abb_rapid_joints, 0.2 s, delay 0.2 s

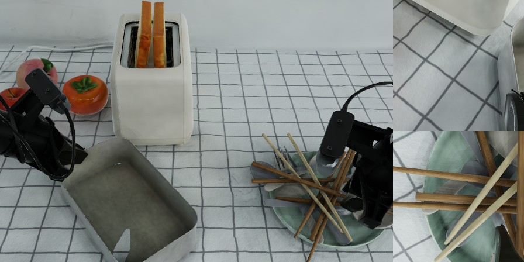R joints 10 102 -63 12 38 -61, 369 -200 64, 25 16 -96, 88 -44 16, 18. L joints 4 115 -69 -65 39 104, 453 200 56, 41 -53 -74, -79 -61 0, 2. Camera 12 30 520, 73 -2 -68, -1 -100 2
T_ROB_R: MoveAbsJ [9.8,101.9,-62.8,12.1,38.4,-61.0], vmax, fine, tool0;
T_ROB_R: g_MoveTo 18.0;
T_ROB_L: MoveAbsJ [3.6,115.1,-69.2,-64.6,39.2,104.4], vmax, fine, tool0;
T_ROB_L: g_MoveTo 2.2;

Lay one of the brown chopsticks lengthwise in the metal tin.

T_ROB_R: MoveAbsJ [10.2,102.6,-62.4,12.3,36.6,-61.3], vmax, fine, tool0;
T_ROB_R: g_MoveTo 17.8;
T_ROB_L: g_MoveTo 0.0;
